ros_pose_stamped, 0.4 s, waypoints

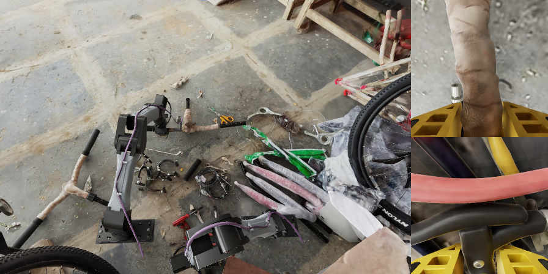R -104 -22 23, -9 -12 -99, 6 -99 12, 22. L 523 170 52, 18 -6 -98, -98 -2 -18, 29. Camera -130 -30 1123, 49 -1 -87, -3 -100 -1
right_pose: {position: {x: -0.1039, y: -0.0223, z: 0.0235}, orientation: {x: 0.997, y: 0.027, z: -0.049, w: 0.060}}
right_gripper: {position: 0.0221}
left_pose: {position: {x: 0.5230, y: 0.1701, z: 0.0525}, orientation: {x: -0.708, y: 0.700, z: -0.084, w: 0.041}}
left_gripper: {position: 0.0292}

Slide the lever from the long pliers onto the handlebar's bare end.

right_pose: {position: {x: -0.1018, y: -0.0160, z: 0.0581}, orientation: {x: 0.996, y: 0.026, z: -0.050, w: 0.063}}
right_gripper: {position: 0.0000}
left_pose: {position: {x: 0.5230, y: 0.1701, z: 0.0523}, orientation: {x: -0.708, y: 0.700, z: -0.083, w: 0.042}}
left_gripper: {position: 0.0000}
